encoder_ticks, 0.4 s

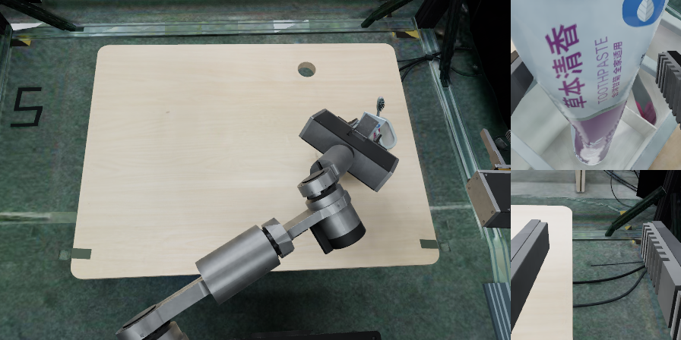R joints 123 -56 -127 -121 -5 77 48, 500 -332 256, 94 -10 -33, -9 -99 6, 37. L joints -121 -118 147 -51 7 44 -27, 570 -142 152, 56 -52 -64, -67 -74 2, 50. Camera 246 129 807, 35 -6 -93, -5 -100 4
3451,1409,600,666,1993,2924,2597,37,666,704,3717,1465,2129,2544,1739,50

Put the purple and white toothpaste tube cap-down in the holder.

3451,1409,600,666,1993,2924,2597,38,706,738,3719,1303,2130,2651,1766,56
